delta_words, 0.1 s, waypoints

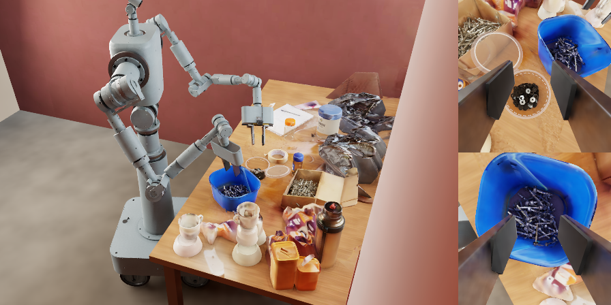R 15 1116 1491, 19 96 21, 73 1 -69, 49. L 141 1096 1689, 1 70 -72, -98 -13 -14, 43. Base. Camera 1294, 0 56 83, 100 0 0

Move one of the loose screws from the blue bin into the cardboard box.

R left 12 down 34 near 16 tipnear 9 cw 3 tipleft 9 close 29 L right 0 tipaway 0 close 1 B500500501
